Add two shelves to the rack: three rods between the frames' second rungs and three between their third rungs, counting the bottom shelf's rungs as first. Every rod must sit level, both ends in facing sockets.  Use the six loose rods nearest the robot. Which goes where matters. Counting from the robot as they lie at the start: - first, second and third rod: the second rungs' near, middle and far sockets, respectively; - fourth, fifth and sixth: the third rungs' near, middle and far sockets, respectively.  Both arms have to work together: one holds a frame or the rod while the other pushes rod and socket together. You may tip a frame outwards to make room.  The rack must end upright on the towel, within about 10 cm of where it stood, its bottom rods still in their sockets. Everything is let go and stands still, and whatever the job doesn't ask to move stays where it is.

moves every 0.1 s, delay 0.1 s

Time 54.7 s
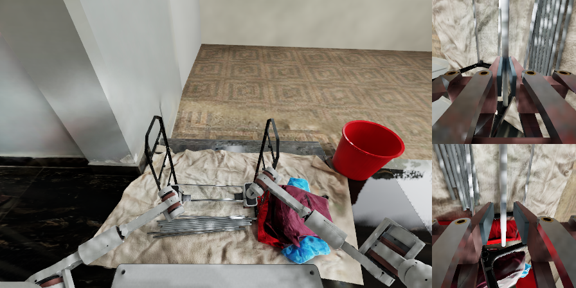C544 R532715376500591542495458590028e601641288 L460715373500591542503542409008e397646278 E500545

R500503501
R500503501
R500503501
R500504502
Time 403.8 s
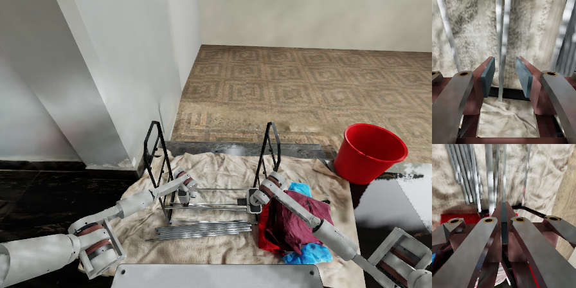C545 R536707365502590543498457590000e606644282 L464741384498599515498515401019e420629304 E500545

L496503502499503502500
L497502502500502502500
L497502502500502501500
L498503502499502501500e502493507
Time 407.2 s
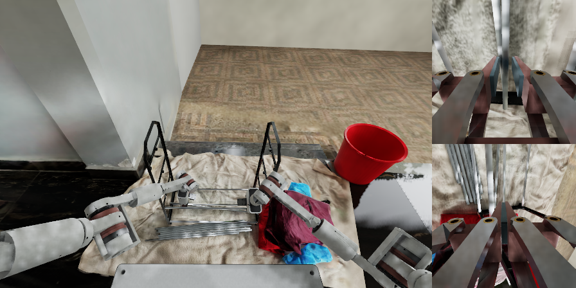C545 R536707365502590543498457590000e606644282 L461748387494599514491514401018e431620311 E500545

Le504497502
Le505496502
Le505497501
Le505497501
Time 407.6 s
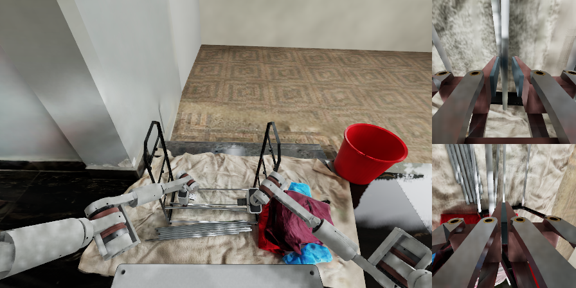C545 R536707365502590543498457590000e606644282 L461748386495599514490514401018e431620311 E500545

Le505497501
Le505497501
Le505496502
Le505495502
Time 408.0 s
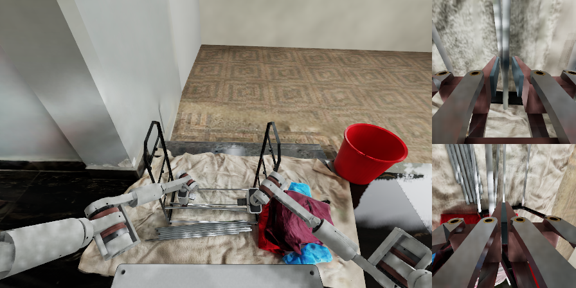C545 R536707365502590543498457590000e606643282 L462749386495599514490513401018e431619311 E500545

L500499501e506495502
L501498501
hold
hold
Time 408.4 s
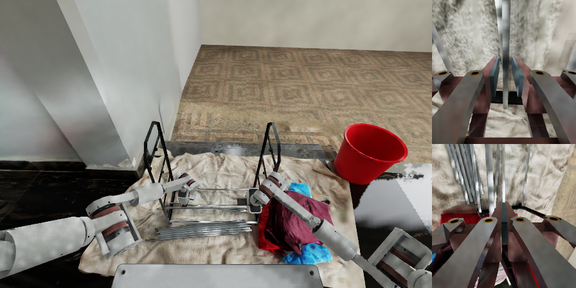C545 R536707365502590543498457590000e606644282 L461749387494599514491513401018e432619311 E500545

hold
hold
hold
hold
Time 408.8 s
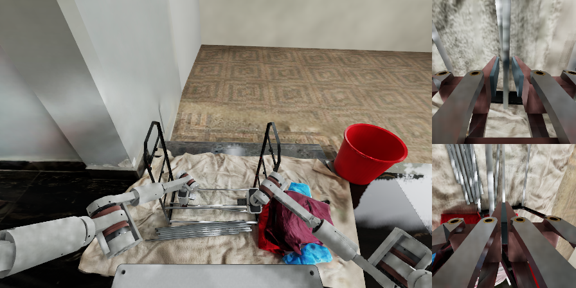C545 R536707365502590543498457590000e606644282 L461749387494599514490514401018e433618311 E500545

hold
L499499500e503496502
Le501498501
L500498500
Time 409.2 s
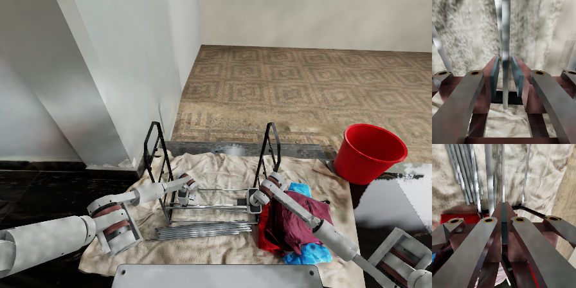C545 R536707365502590543498457590000e606644282 L461749387494599514491513401018e433618311 E500545

L500498500
hold
hold
hold
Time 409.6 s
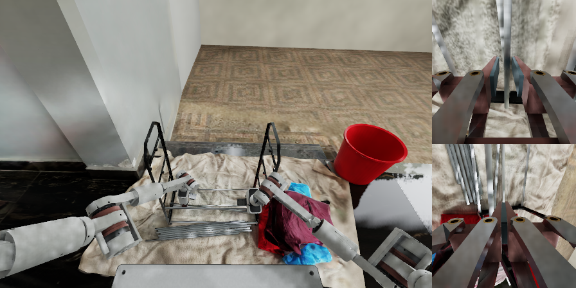C545 R536708365502590543498457590000e606644282 L462748387495599514490514401018e432618311 E500545

hold
hold
L500501499500500500482e509492503
L501503499500500500482e514489504
L501502499499500500492
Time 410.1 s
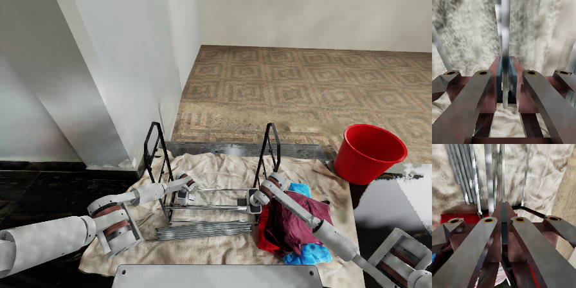C545 R536708365502590543498457590000e606644282 L461750387494599514490514401008e434618311 E500545

L500501499499500500493
L501501500500500500493
L500501500500500500493e502497500
Le504496501
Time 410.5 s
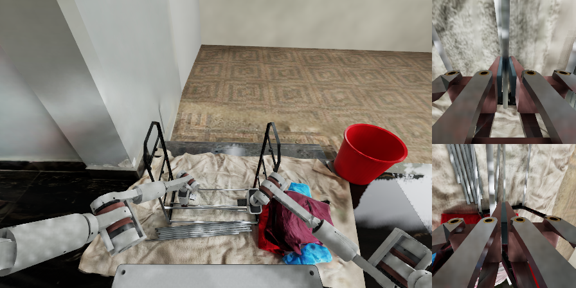C545 R536708365502590543498457590000e606644282 L462749386495599513490513401008e435616312 E500545

hold
hold
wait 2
L500495501501500500493
L499490501502500500493
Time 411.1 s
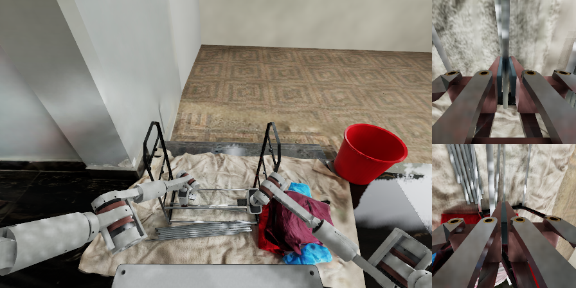C545 R536708365502590543498457590000e606644282 L462748387495599514490513401008e433618311 E500545

L496492500503500500493
L498490501503500500493
L500489505505500499493
L500490507507500499493
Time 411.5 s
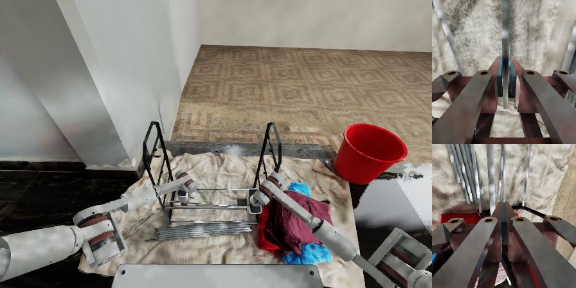C545 R536708365502590543498457590000e606644282 L462743388495598520491519402008e421626307 E500545

L499495503504500500493e492512489
L499498506504500500493e499510490
L501498511507499499493
L501498510506500499493
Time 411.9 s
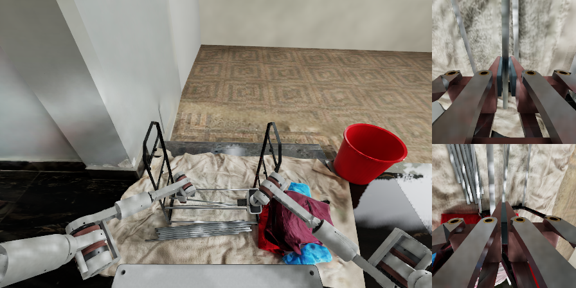C545 R536708365502590543498457590000e606644282 L461740392495596528491528404008e417630303 E500545

L500501510505500500493
L500501512506499500493
L500502511506499500493
L500502510505499500493
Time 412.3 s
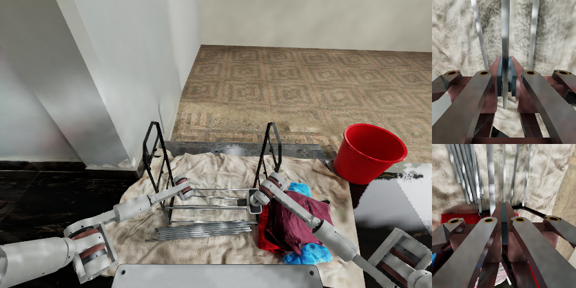C545 R536708365502590543498457590000e606644282 L462740397496593537492536407008e416631302 E500545

L500502505
L500503505502500500493
L500505507503500500493e507502497
L500505506503500500493e508502497
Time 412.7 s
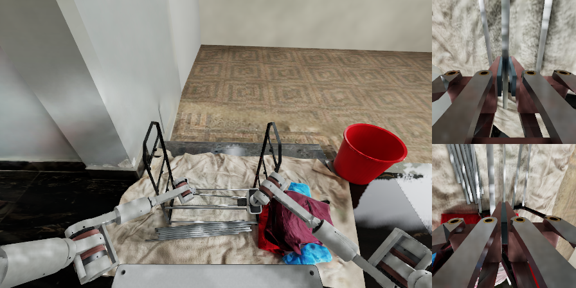C545 R536708365502590543498457590000e606644282 L461741400495591541492541409008e418631302 E500545

L501505504
L500506502
L501505501
L500506501
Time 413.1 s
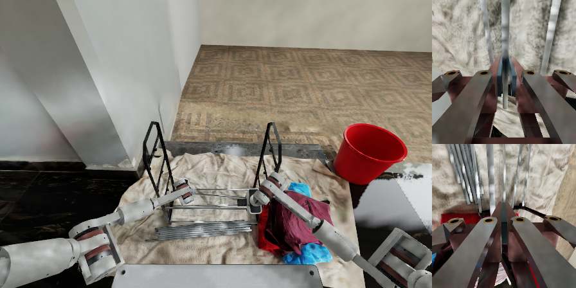C545 R536708365502590543498457590000e606644282 L461744401495591542492541409008e420631302 E500545

L500505501
L500504501
L500504500
L500503500
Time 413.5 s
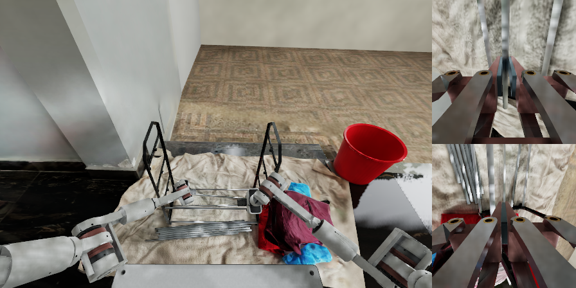C545 R536708365502590543498457590000e606644282 L461745401495591542492541409008e422630303 E500545

L500503500
L500504501
L500504501
L500504500
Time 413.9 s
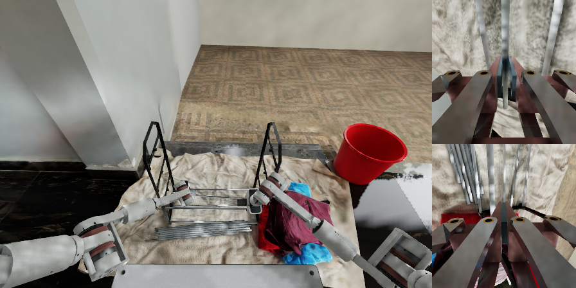C545 R536708365502590543498457590000e606644282 L461747401495591542492541409008e423629303 E500545

L500504500
L500503500
L501503501
L501504500
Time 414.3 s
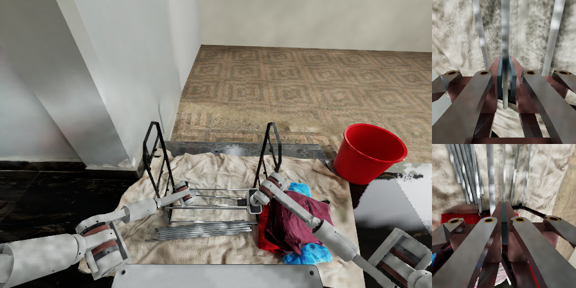C545 R536708365502590543498457590000e606644282 L461748401495591542493542409008e425628304 E500545

L500504500e502500500
L499502500
Le497502499
hold
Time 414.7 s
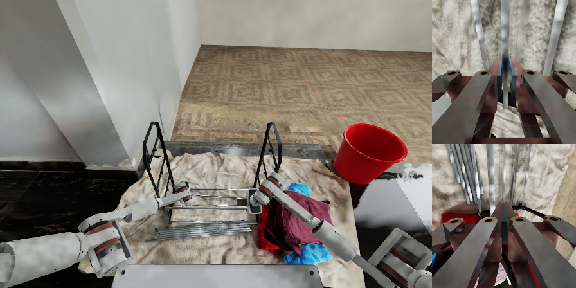C545 R536708365502590543498457590000e606644282 L462749401496591542493542409008e426628304 E500545

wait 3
L500501500501500500515
L501501500501500500515
L500501499500500500513
hold
